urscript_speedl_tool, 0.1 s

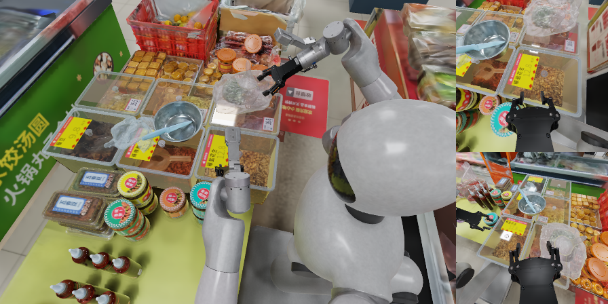R 131 592 667, -80 59 -12, -16 -1 99, 71. L 7 723 411, -8 73 68, 100 3 9, 45. Camera 992, 1 84 55, 100 -1 0

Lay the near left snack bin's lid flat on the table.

speedl(in_tool([0.000, 0.000, 0.000, 0.00, 0.00, 0.00]), a=5) # right
rq_move(0) # right
speedl(in_tool([0.081, 0.093, 0.112, -0.28, -0.17, 0.18]), a=5) # left
rq_move(88) # left
